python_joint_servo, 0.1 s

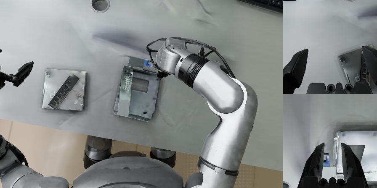R joints -102 -36 116 14 -112 -45 -40, 305 -113 69, -1 -3 -100, -98 21 0, 26. L joints -20 52 27 -15 5 75 -74, 310 278 157, 73 -32 -60, -36 -93 6, 84. Camera 151 3 718, 12 -8 -99, -1 -100 7
right.servo_j([-1.781, -0.620, 2.018, 0.253, -1.958, -0.794, -0.703])
right.gripper.move(0.026)
left.servo_j([-0.341, 0.900, 0.470, -0.253, 0.088, 1.309, -1.293])
left.gripper.move(0.084)

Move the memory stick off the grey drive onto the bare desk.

right.servo_j([-1.909, -0.637, 2.116, 0.208, -1.863, -0.751, -0.736])
right.gripper.move(0.027)
